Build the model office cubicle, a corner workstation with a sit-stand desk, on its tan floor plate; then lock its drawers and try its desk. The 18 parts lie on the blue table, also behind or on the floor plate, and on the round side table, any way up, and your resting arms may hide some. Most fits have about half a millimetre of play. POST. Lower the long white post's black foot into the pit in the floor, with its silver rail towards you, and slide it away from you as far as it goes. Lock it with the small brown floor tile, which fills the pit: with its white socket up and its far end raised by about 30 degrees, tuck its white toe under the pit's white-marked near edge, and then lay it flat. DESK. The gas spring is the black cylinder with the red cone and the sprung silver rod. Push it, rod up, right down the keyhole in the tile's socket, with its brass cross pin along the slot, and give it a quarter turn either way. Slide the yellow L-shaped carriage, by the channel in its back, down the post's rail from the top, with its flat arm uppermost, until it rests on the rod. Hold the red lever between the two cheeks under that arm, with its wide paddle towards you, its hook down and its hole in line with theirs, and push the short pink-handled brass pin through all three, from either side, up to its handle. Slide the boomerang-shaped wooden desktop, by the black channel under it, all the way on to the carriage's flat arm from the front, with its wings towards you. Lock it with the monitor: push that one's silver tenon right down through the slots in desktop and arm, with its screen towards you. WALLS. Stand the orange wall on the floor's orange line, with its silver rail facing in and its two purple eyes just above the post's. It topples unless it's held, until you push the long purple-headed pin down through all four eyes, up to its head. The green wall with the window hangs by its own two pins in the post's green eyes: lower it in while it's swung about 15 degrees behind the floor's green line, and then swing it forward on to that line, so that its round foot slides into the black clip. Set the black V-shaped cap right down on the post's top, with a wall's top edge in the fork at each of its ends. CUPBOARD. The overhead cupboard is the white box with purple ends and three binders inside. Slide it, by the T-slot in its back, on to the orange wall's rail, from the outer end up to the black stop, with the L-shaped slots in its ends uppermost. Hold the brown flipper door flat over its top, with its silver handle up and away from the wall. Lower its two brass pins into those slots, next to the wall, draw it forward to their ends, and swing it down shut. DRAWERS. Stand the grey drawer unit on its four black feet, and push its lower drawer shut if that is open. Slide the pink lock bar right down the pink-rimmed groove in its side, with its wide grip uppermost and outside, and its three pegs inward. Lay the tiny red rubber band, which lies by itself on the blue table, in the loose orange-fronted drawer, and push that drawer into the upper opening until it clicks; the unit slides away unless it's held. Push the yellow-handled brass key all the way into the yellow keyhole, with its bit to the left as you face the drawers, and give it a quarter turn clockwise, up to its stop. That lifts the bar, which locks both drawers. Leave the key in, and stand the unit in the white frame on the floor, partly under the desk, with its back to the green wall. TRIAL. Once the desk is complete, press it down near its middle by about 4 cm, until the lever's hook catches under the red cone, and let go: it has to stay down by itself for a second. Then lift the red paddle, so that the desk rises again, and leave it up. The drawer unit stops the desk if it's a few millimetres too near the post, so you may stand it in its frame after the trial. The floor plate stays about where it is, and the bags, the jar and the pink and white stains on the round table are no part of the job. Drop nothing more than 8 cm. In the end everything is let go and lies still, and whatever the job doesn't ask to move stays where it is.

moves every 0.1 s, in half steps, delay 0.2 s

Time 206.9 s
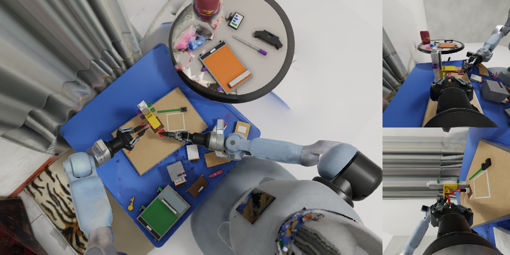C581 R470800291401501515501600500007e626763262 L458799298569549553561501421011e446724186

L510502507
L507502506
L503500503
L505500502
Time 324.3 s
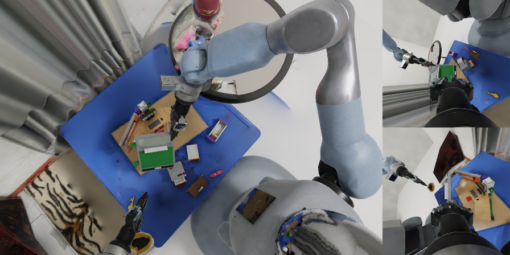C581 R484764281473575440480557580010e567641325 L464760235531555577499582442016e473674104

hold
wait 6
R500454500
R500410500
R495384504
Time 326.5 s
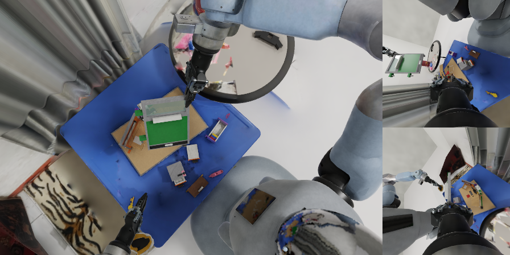C581 R497710298473575439480558579010e591615308 L464760235530556577499581442016e473674105

R484522576506500499491e440508503
R489514549
R486522546507500501491
R479534551512498501491e454514506
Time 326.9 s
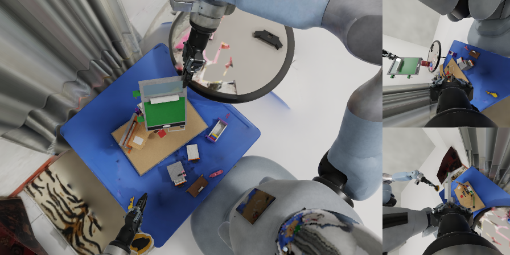C581 R496709312473576441478555581010e584616309 L464760235530556577499581442016e473674105

R475542560513498499491e446518507
R485526540508500498491
R485530540509498500491
R478540548513496500491
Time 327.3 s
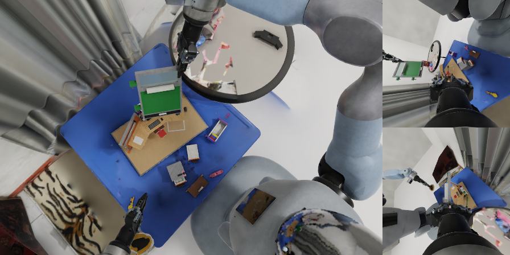C581 R491715322474580447477549584010e576619310 L464760235530556577499581442016e473674105

R474550554515496500491
R485528533509498500491
R485532533512498501491
R480544542516496501491
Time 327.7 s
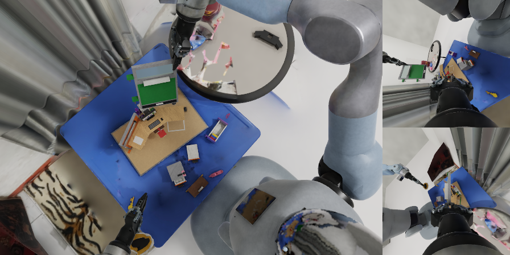C581 R487723330474584453475542587010e570623312 L464760235530556577499581442016e473674105

R477556546518496501491
R487534530511498499491
R492538526511498499491
R490554535518496501491
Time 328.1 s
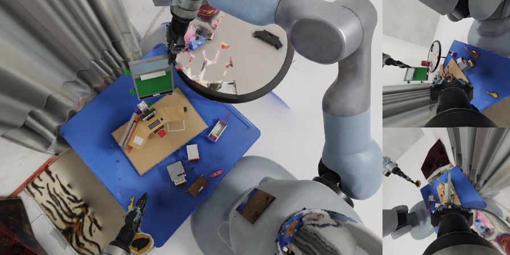C581 R484731338475588461473532591010e566627314 L464760235530556577499581442016e473674105

R491568537520494500491
R496540520511496499491e500516513
R506544508511498499491e513510514
R509560509516496501491
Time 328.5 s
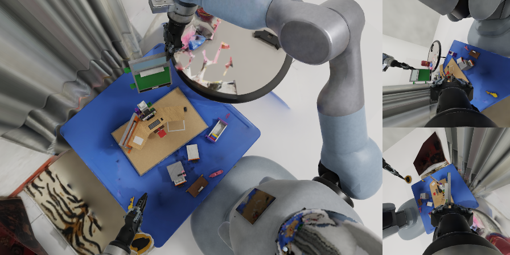C581 R481740344475592470470522593010e563630315 L464760235530556577499581442016e473674105

R519574502518494501491
R527572492513496500491
R538570482511496499491e528508518
R541566479510496498491e532510521
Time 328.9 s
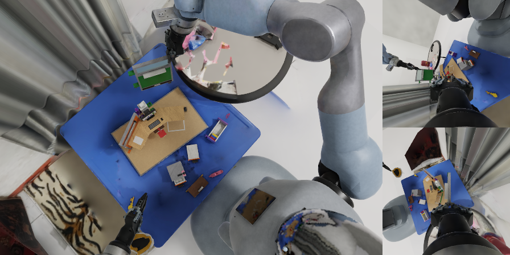C581 R482752346474595481467510594010e564631317 L464760235530556577499581442016e473674105

R539562469506498499491
R541562464506498499491
R532542474
R530534475
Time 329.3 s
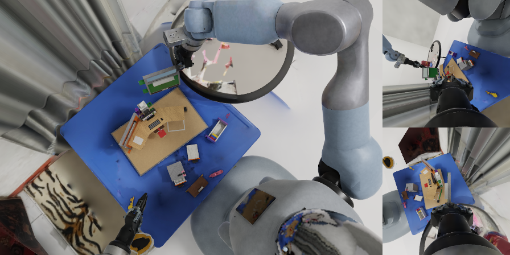C581 R489765342474596488465502594010e569632320 L464760235530556577499581442016e473674105

R528536480504500500491
R526528484
R519526478e512512512
R511526482e510514513
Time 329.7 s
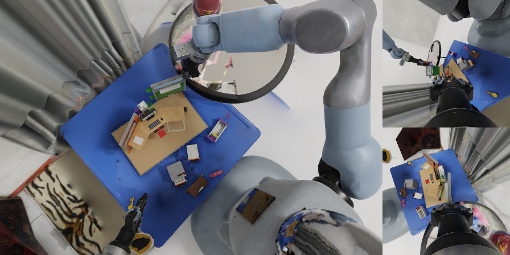C581 R494771338474596490465500594010e571633321 L464760235530556577499581442016e473674105

R514526478
R501516482
R491510484
R489508485
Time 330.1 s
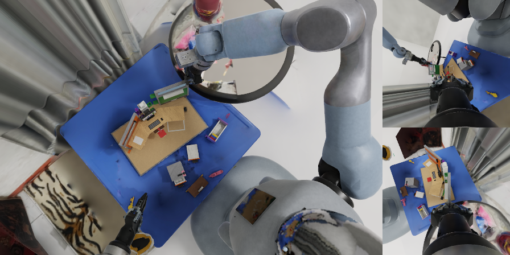C581 R496776334474596490465500594010e572635322 L464760235530556577499581442016e473674105

R493508490
R494508492
R494506492
R492506493
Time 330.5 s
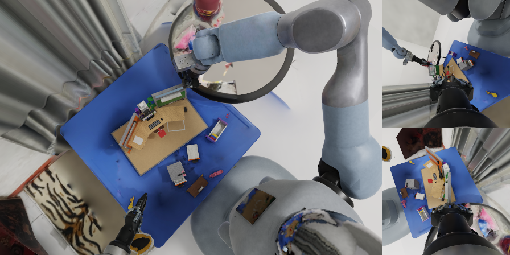C581 R494777332474596490465500594010e570635322 L464760235530556577499581442016e473674105

R492506493
R496506495
hold
hold
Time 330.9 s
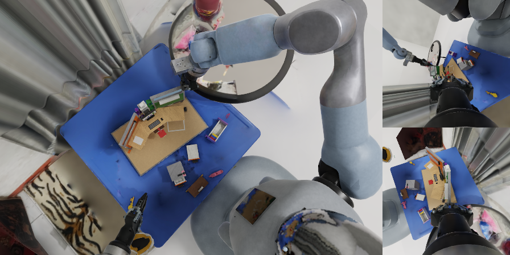C581 R492778330474596490465500593010e568636322 L464760235530556577499581442016e473674105

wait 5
L501504511495488489500
L502510523491478480500
L510512531489476476500
L512512532489476476500
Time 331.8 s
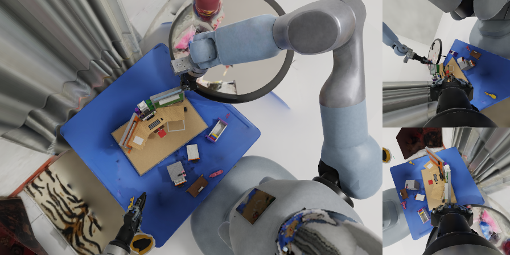C581 R492778330475596490465500594010e568636322 L463761236528556578507580440016e472674105

L510512531489476476500
L511512533489476476500
L509514533490476478500
L511514534491476476500
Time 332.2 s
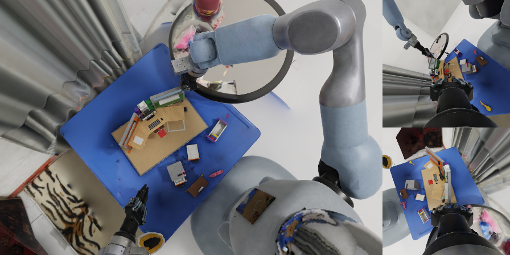C581 R492778330475596490465500594010e568636322 L463764242523558578532571438016e469676107

L511514534489474476500
L511514534489476476500
L514512535491476476500
L508512536489476476500
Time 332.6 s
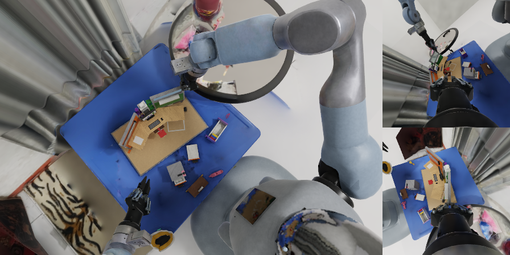C581 R492778330475596490465500594010e568636322 L464767249518560578556559442016e464680111

L510512537489476476500
L509510538490476478500
L509512538490476478500
L509510540491476476500
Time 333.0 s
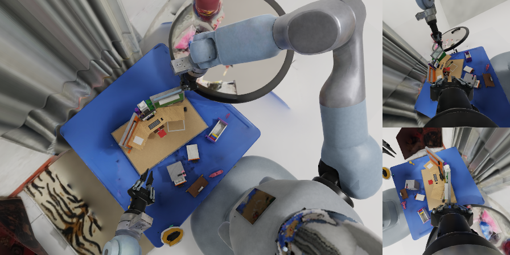C581 R492778330475596490465500594010e568636322 L464770255514564576573545449016e459685115

L507512539491476476500
L502514539490474478500
L502512539490474478500
L507512539490476478500e481546540
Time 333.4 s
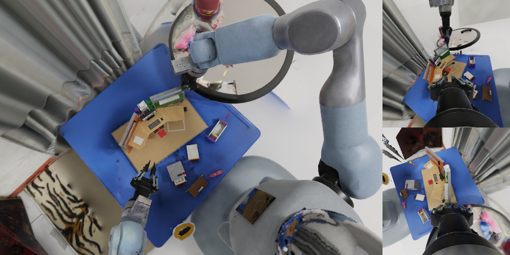C581 R492778330475596490465500594010e568636322 L466773263511568573590524464016e453692123

L504514538490476478500e483546541
L506514537489474476500
L503514536489474476500
L504514538489476476500
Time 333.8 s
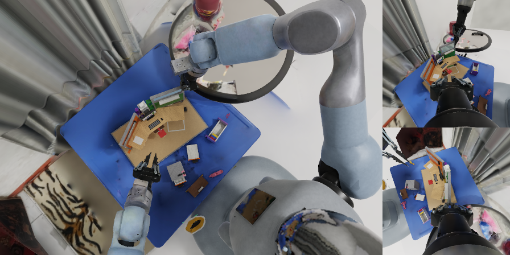C581 R492778330475596490465500594010e568636322 L466776271509572569598506481016e449700131

L502516534489476476500
L501514537489474476500
L502514534489474476500e480508553
L505514535490474478500e479498554
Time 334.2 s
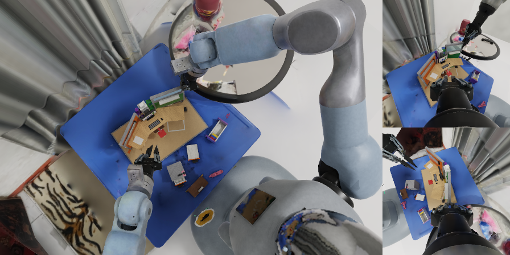C581 R492778330475596490465500594010e568636322 L467779278509575565599487500016e446707141

L498512534489474481500
L502512534490476478500
L499506522494486487500
L498504519495488489500e487484528
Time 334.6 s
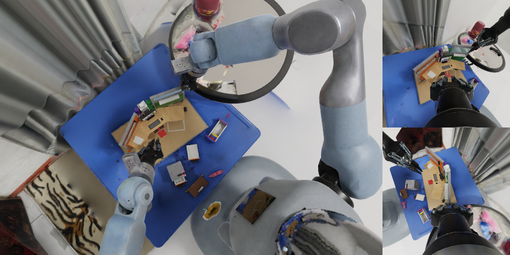C581 R492778330475596490465500594010e568636322 L468783284510579560593471521016e443709151

L501506517493484485500e485478533
L498506519494486487500
L499506512497492493500
L498504510497492495500
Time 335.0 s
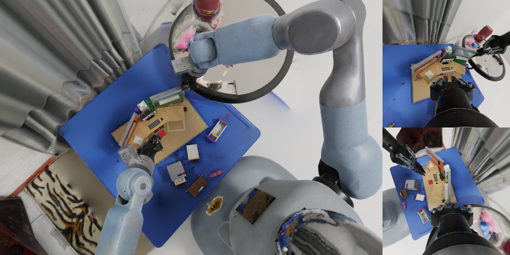C581 R492778330475596490465500594010e568636322 L468784288512580558587463533016e441708157

L503504512496490491500e490484522
L502504514495490489500e490480527
L497504512494490492500
L499504512495490494500
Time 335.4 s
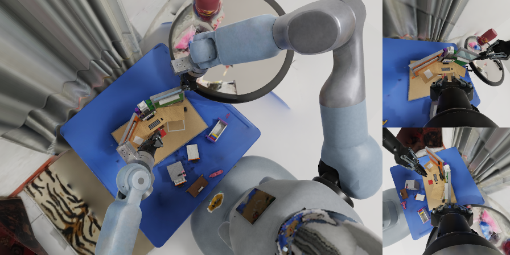C581 R492778330475596490465500594010e568636322 L469785290514581557582458540016e440708160

L502502508498494496500
L500498504
hold
hold
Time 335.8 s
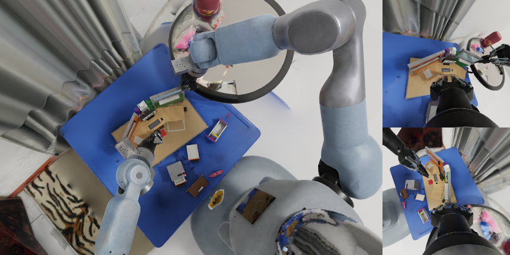C581 R492778330475596490465500594010e568636322 L469786292514582555578457545016e439707164

hold
R502502499502498499491
R504502498
R504506498
R504512498
R502508499
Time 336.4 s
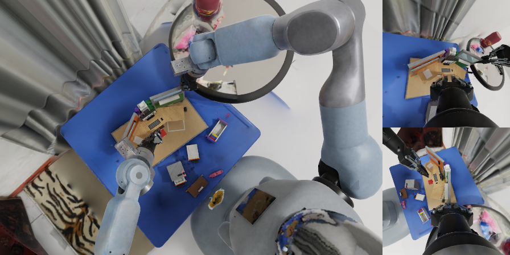C581 R492779330475596491464500593010e568636322 L469786292514582556578457545016e439707164

R502504499
R501500502
hold
R501502502
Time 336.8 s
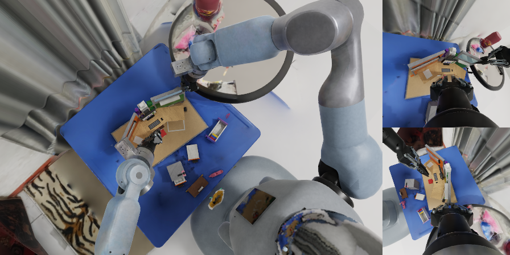C581 R493780329475596491464500593010e567637322 L469786292514582556578456545016e439707164

R499506503
R500510500
R500512500
R500510500
R500510500
R500506500
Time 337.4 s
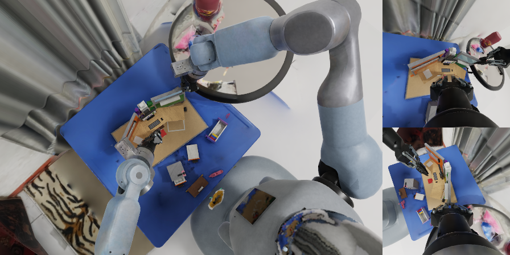C581 R493781330475596491464500593010e567638323 L469786292514582556578456545016e439707164

hold
hold
hold
R498506501
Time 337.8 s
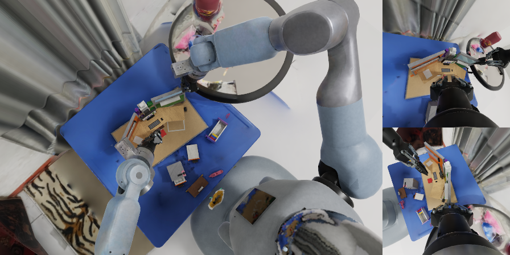C581 R493783330475596491464500593010e566639323 L469786292514582556578456545016e439707164

R498510501
R500512500
R500508500
R500504500
hold
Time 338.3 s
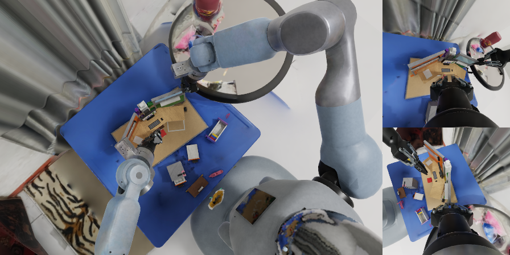C581 R493784330475596491464500593010e566640323 L469786292514582556578456545016e439707164

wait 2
R503502492501508502491
R506502484501516502491
R509502476500520500490
R509502472497518499490
R506502480497510499490
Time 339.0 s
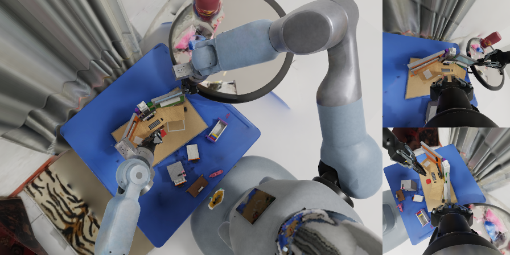C581 R493784328473596494471498596011e567639324 L469786292514582556578456545016e439707164

R506502480499508498490
R508502479500512500490
R506502480498510501490
R505502482497508499490
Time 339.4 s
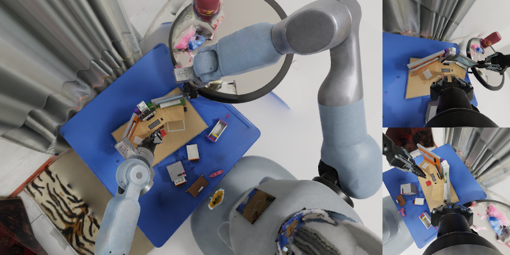C581 R494785326473596496481498598011e568639324 L469786292514582556578456545016e439707164

R504502480497508499490
R503502483499506498490
R503502483499506498490
R505502482498508501490
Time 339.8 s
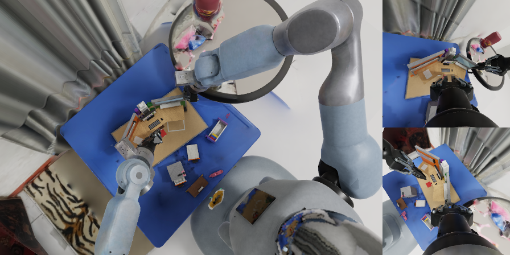C581 R494785323473596498487499599011e568639324 L469786292514582556578456545016e439707164

R502502486
R502502490
R503502492
R503502492
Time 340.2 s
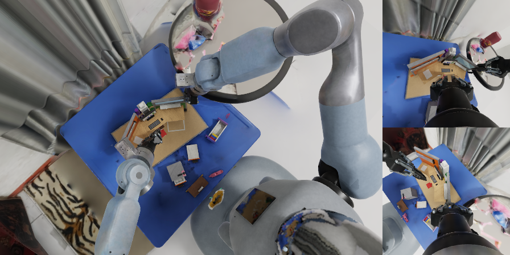C581 R495785322473596499491499600011e568638324 L469786292514582556578456545016e439707164

R501502493
R501502493
R501502493
R501502493
R503502492
R503502492
R501502493
R501502493
R501502493
R500502500499496498490
R499500507499492498490
R499500512500490500490
R498500510
R498500510500496500491
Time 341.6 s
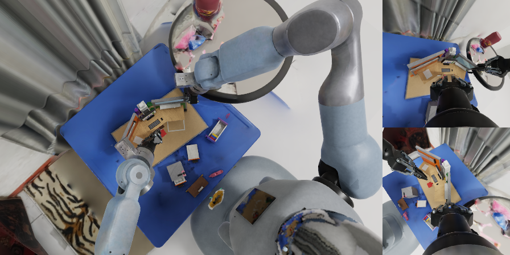C581 R494785322473596497487499599010e568638323 L469786292514582556578456545016e439707164

R497500512501494502491
R496500515501492502491
R497500517501494502491
R497500512
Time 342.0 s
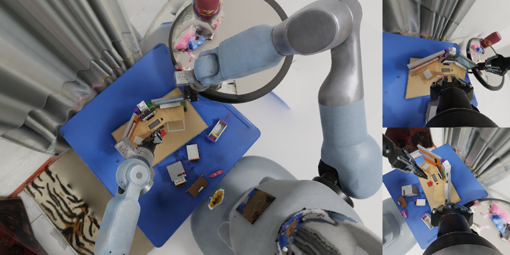C581 R494785323473596496482499598010e568639324 L469786292514582556578456545016e439707164

R498500510
R497500508
R497500508
R497500508
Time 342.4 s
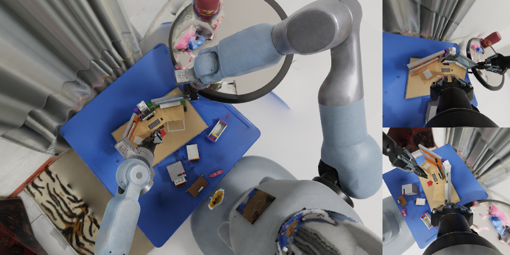C581 R494785324473596495480500598010e568639324 L469786292514582556578456545016e439707164

R497500508
R497500508
R497500508
R497500508
R497500508
R497500508
R497500508
R497500508
R500500500502508499491
R501502493502514499491
R502502490503510501491
R501502488501508502490
R502502486498510501490
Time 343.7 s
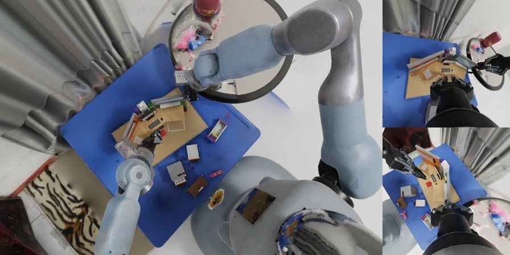C581 R494785324473596498486499599011e568639324 L469786292514582556578456545016e439707164

R503502483498510501490
R503502483498508501490
R502502481498508501490
R502502486497506499490
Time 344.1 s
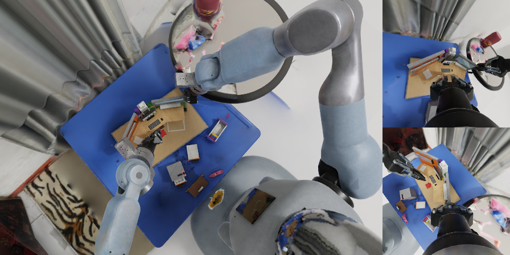C581 R494785323472596500492498600011e568639324 L469786292514582556578456545016e439707164

R501502488
R501502493
R500502496
R500502496
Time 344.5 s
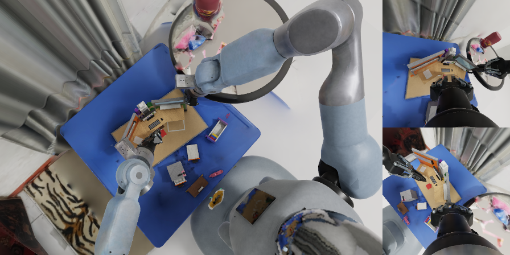C581 R494785321472596500496499600011e568639324 L469786292514582556578456545016e439707164

R500502496
R500502496
R500502496
R500502496
R500502496
R500502496
R500502496
R500502496
R500502496
R500502496500500500514
R500502496500500500509
R502502495500500500507
R502500495
R502500495
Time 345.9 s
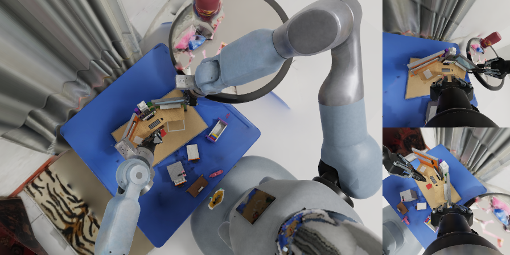C581 R494785321472596501496498600019e568639324 L469786292514582556578456545016e439707164

hold
R505484497 L504500470
R510468498 L508500441
R509466500 L510502436
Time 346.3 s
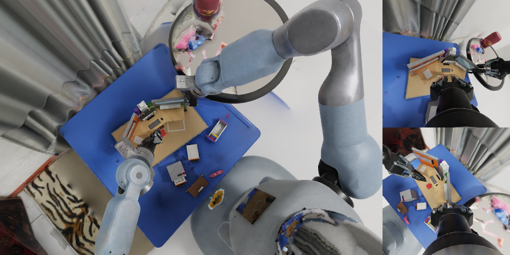C581 R495785320472596501496498600019e569638323 L469785291514582556578456545016e439707162

R512466501 L516502435
R513464500 L514502430
R510466502 L513504437
R509476500496516502534 L511502466
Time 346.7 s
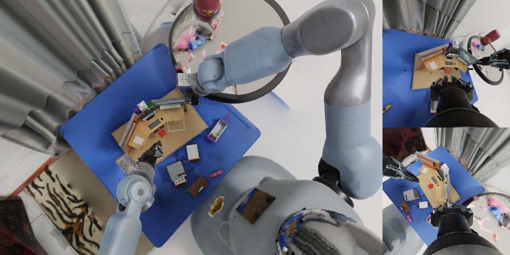C581 R496778321472596501495498600019e573634322 L470785279513582556578456545016e441704151

R512480501493532503534 L507502490
R514482502493536503525e525488497
R512484503494536505508e527490496 Le495486504
R519486507492536506500 Le495484504
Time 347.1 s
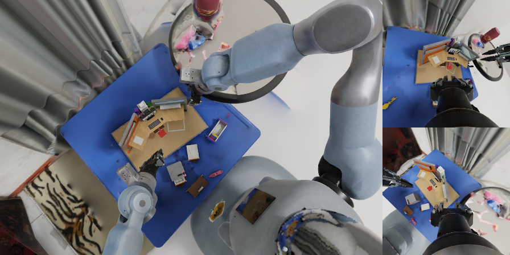C581 R498773321471596502511501599048e578631321 L471785273514582556578456545016e443702145

R523488507492536506500
R523490512492538506500
R524492509492536506500
R528492513492536506500
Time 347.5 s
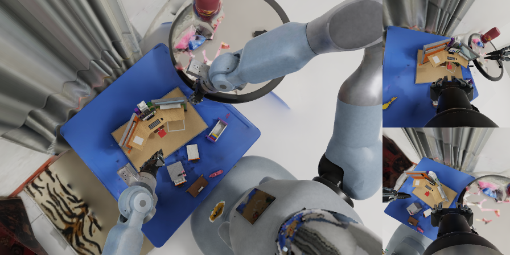C581 R501771323468595505537508593053e585630322 L471786273514582556578456545016e442700146

R530494513490536507500e572528522
R532496516490536507500e582540526
R530496513488536508500
R533496514488536508500 Le495486504
